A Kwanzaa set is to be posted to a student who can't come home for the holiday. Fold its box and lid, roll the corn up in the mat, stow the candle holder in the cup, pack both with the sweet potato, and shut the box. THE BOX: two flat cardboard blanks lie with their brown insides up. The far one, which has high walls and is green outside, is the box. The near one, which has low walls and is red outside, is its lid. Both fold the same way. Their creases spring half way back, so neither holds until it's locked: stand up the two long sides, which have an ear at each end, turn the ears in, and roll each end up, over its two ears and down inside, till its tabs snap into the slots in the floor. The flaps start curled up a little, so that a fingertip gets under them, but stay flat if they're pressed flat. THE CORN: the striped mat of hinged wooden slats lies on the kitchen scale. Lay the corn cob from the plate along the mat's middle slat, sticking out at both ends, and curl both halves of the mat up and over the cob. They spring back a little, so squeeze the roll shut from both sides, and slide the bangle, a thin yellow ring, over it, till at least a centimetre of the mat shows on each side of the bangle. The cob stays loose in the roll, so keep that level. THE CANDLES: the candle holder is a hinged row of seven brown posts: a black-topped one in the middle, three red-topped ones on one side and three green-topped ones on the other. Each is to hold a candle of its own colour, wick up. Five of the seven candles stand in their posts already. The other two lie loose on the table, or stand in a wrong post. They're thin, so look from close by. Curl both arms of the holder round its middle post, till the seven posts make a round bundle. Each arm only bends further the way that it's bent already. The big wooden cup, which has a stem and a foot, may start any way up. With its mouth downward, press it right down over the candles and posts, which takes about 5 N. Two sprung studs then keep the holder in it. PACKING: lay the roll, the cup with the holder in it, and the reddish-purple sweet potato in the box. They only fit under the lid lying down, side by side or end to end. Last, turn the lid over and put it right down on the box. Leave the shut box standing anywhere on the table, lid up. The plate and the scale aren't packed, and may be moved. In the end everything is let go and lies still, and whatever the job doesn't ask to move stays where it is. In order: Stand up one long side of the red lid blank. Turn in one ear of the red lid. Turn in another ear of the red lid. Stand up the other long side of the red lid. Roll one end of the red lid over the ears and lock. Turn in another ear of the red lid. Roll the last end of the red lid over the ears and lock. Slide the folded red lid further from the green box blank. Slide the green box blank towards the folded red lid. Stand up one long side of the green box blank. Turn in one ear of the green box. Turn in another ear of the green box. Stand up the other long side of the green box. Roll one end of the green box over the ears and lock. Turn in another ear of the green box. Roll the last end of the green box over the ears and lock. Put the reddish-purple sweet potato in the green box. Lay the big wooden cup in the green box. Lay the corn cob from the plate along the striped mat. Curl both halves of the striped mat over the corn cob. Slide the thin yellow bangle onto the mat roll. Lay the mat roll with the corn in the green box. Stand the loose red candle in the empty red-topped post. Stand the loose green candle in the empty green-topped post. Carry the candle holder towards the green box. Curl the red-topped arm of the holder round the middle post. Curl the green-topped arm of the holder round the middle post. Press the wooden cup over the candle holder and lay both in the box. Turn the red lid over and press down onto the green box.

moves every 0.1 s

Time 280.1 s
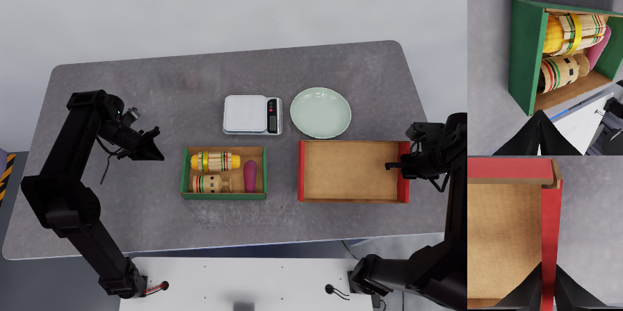C565 R605684316494598520600506499008 L444688331561577482579440513000

R477491516511502501492
R477492514511502501492
R471492515513502500492
R465489517516501500492
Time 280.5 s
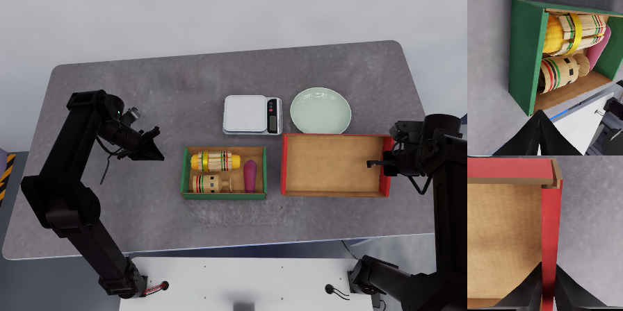C565 R594682320494594533600507499008 L444688331561577482579440513000

R480492514511502500492
R479493513512503500492
R472494512514503500492
R464491514517502500492
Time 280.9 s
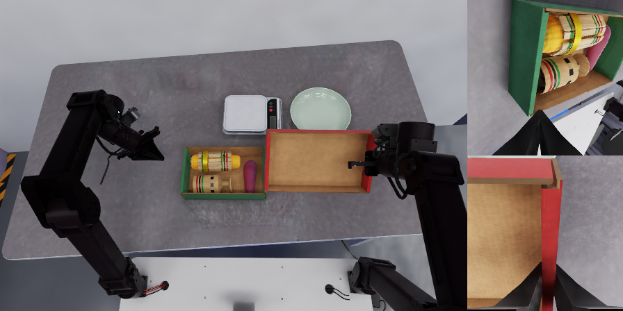C565 R583681322494589545600507500008 L444688331561577482579440513000

R465491514517503500492
R465493512518503500492
R465493511518504501492
R464492511518504501492
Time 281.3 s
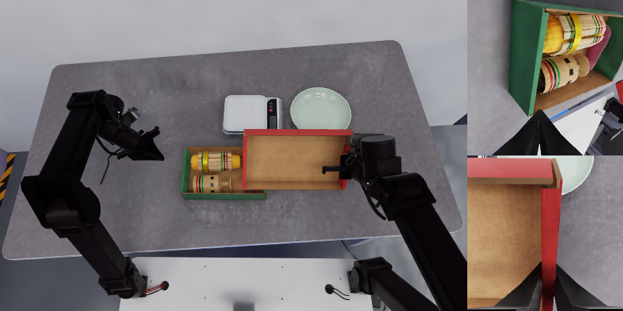C565 R568680324495580560600506501008 L444688331561577482579440513000

R464491512519504501492
R464491511519504501492
R464491511519505502492
R464490510519505502492
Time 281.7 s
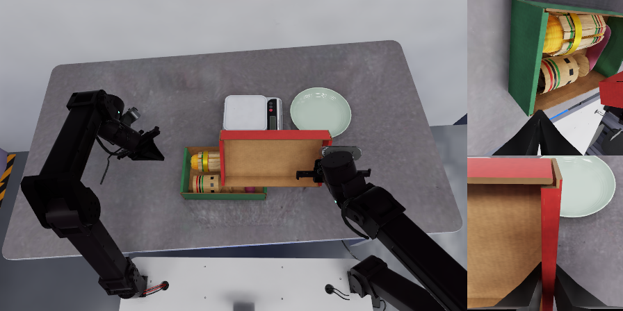C565 R553680325496567574600505501008 L444688331561577482579440513000

R464490510519505502492
R464490509519505503492
R463490509519505503492
R463490508519504503492
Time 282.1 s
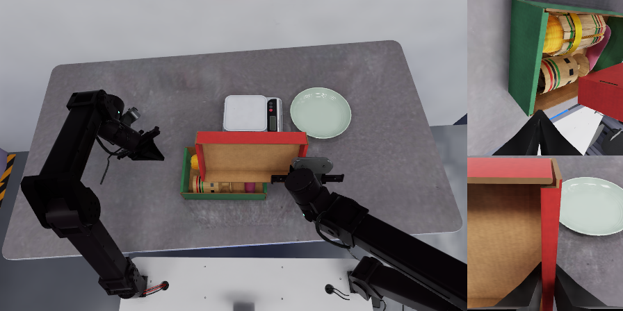C565 R539680326497552585600504501008 L444688331561577482579440513000

R464489507518504503492
R467489507517504503492
R472489506515504504492
R477489506513504504492
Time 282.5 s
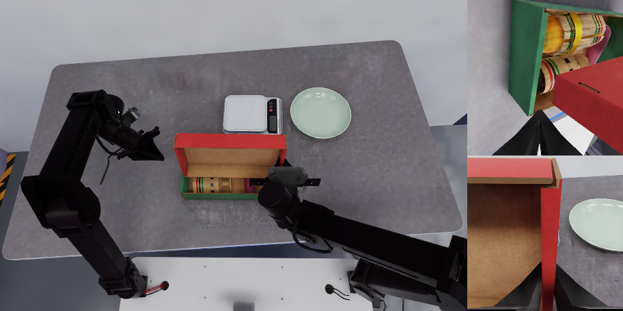C565 R527680327499537593600504500008 L444688331561577482579440513000

R487489504510503503492
R491495503507502502492
R492500503506502501492
R492504502505502500492
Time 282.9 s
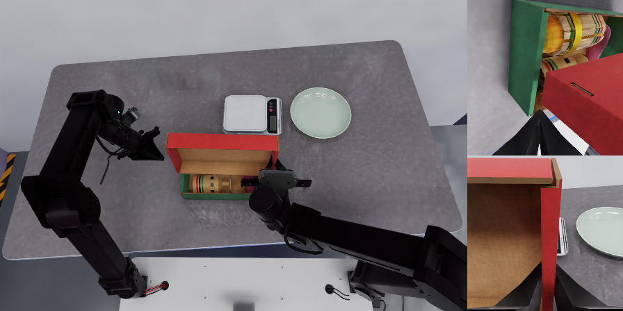C565 R523680328499531595600505499008 L444688331561577482579440513000

R494502502505502501492
R496499502505502501492
R499500502504501501492
R500502502503501500492
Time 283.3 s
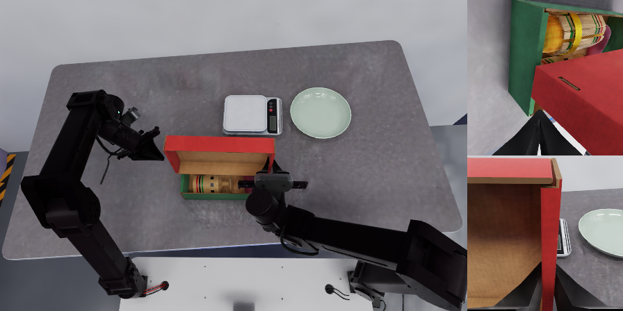C565 R521682328500528596600504499008 L444688331561577482579440513000

R500503502502501499492
R501502502
R501499501
R501498501
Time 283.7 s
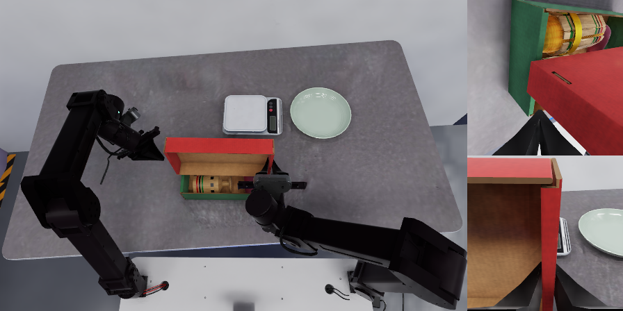C565 R521684328500528596600503499008 L444688331561577482579440513000

R501498501
R501498501
R501498501
R501498501
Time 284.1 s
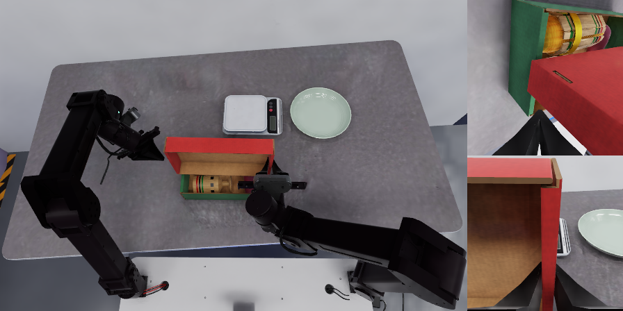C565 R521683328501527596600503499008 L444688331561577482579440513000

hold
hold
hold
hold
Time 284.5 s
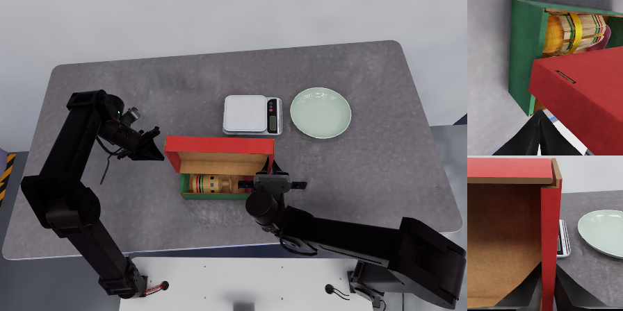C565 R521683328501527596600503498008 L444688331561577482579440513000

hold
R500500500500500499514
R500500500500500499511
R500500500500500500509
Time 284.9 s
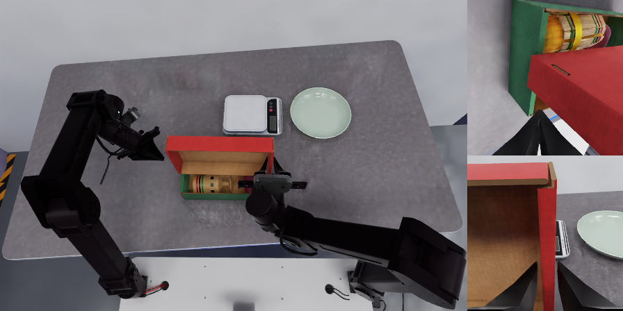C565 R521683328501526596600503498017 L444688331561577482579440513000

hold
hold
hold
R499500494499500499513
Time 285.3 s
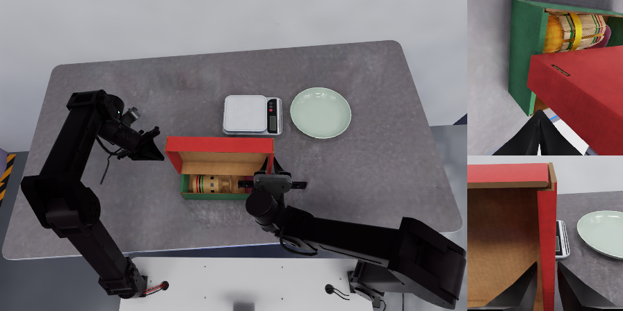C565 R521683328501526596600503498019 L444688331561577482579440513000

R499498488499500500512
R500494476499500501507
R501492469
R507496476493499503500
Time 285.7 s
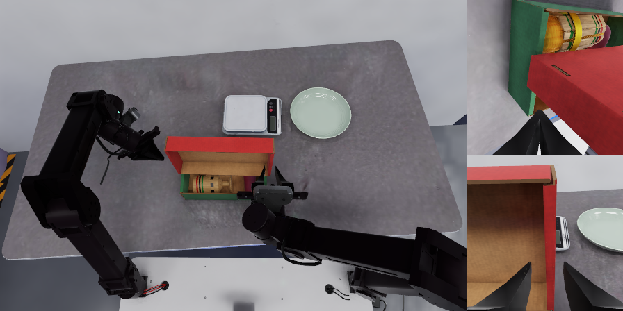C565 R521681320500528596600504499027 L444688331561577482579440513000

R513499487487498505500
R516501494482496508496
R515505495480494509500
R514506496480494509495
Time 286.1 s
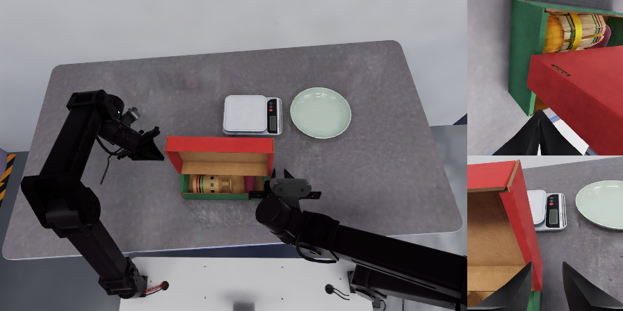C565 R526680318494544589599512501026 L444688331561577482579440513000

R511505496480494509500
R508505498480494509494
R506505499480494509495
R503505500481493509494
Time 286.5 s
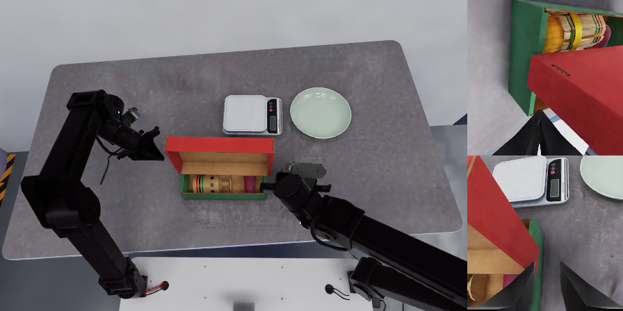C565 R530682318483564575597523502021 L444688331561577482579440513000

R501504501481493509500
R500504502481493509494
R499504502481492509500
R498504502481492509495
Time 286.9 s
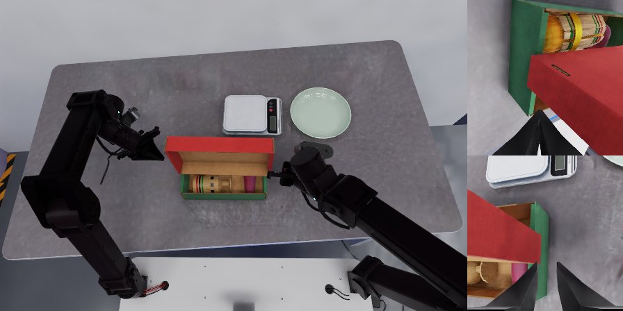C565 R531683320471577557594535501016 L444688331561577482579440513000

R496504503481492509500
R496504503481493509495
R496503503481493509495
R497502503481493509495
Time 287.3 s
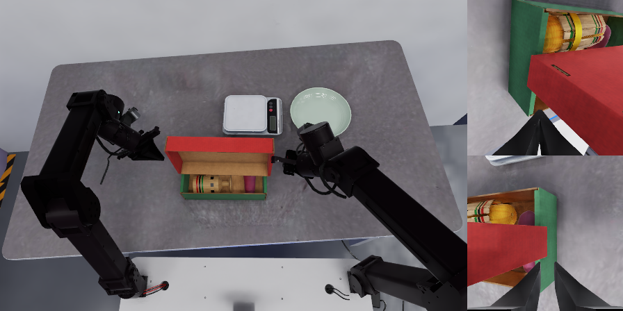C565 R530684323459584534589545497011 L444688331561577482579440513000

R497503502481493509500
R497503501481492510500
R497502502481493510500
R497501499488495507500
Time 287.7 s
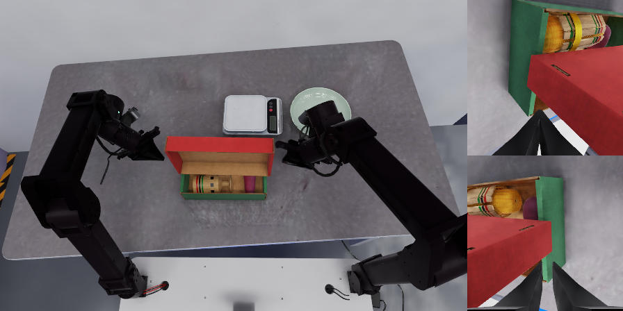C565 R530686325448585511584553491008 L444688331561577482579440513000

R497500498488495506500
R497499501486495507500
R498501501488496506500
R498501499487495507491
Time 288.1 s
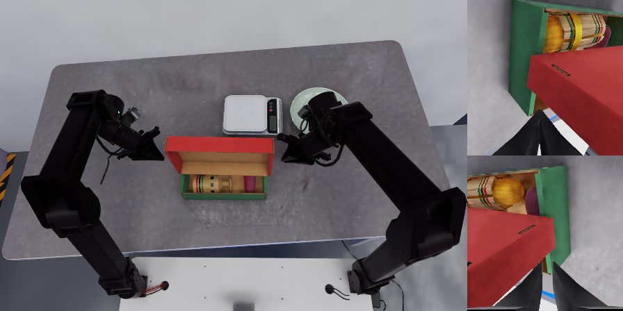C565 R529686327442581494581557486005 L444688331561577482579440513000

R497499501485494508491
R498500500487496507500
R498499495493497504500
R498497495497499503500
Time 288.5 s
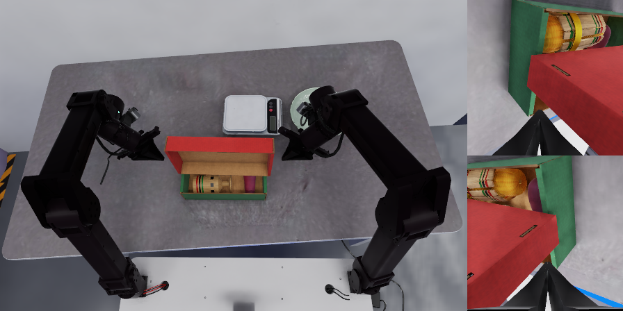C565 R529687327438577483578559482000 L444688331561577482579440513000

R498498497
R499498498
R499498498
R499499498
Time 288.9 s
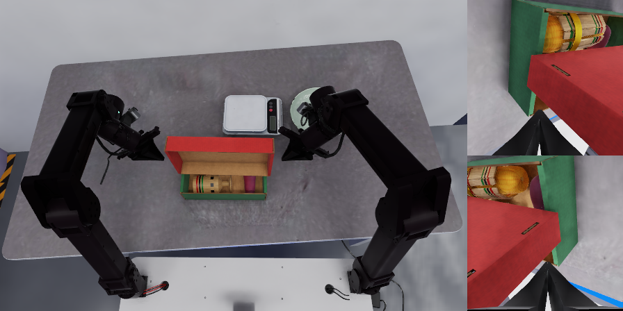C565 R529686327437576482578560481000 L444688331561577482579440513000

hold
hold
hold
hold
R492501500500500501500 L509499501499501499500
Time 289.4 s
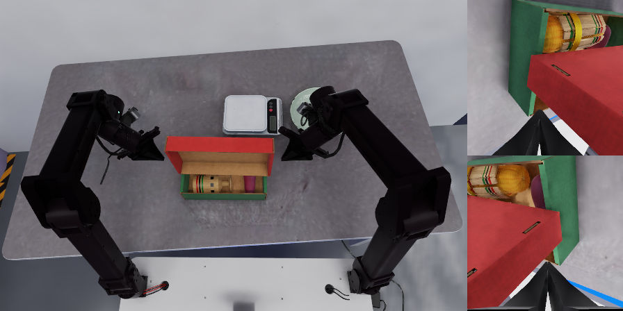C565 R528686327437575482577560481000 L444688331561577481579440513000

R485501501500501502500 L517499502498502499500
R482500502 L520498502498502499500
R484500503500503502500 L517497502498501499500
R488500503 L512498501
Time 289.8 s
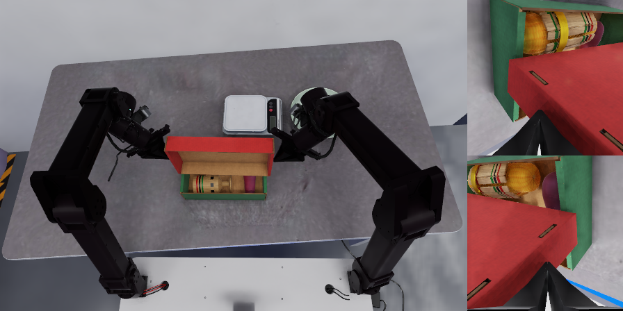C565 R523687327435574482576562480000 L451688331561576478579440513000

R489499503 L510499500
R493499503 L506498501
R493498503 L505498501
R493491503506499501500 L505492501504500498500
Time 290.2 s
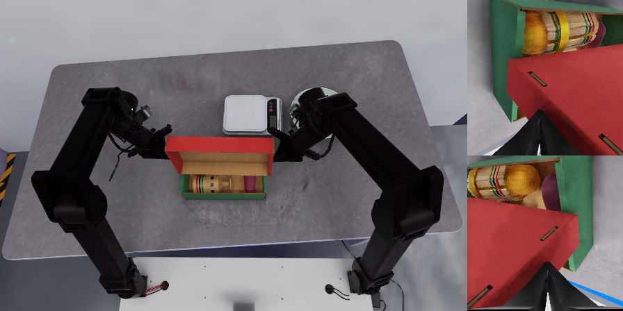C565 R522687327436575482577560479000 L451688331561577478580441514000

R493484503510499501500 L505485502509500498500
R493484504515499501500 L505485502514500497500
R493487504518500501500 L505490502517500496500
R493492505520500501500 L505495504519500495500
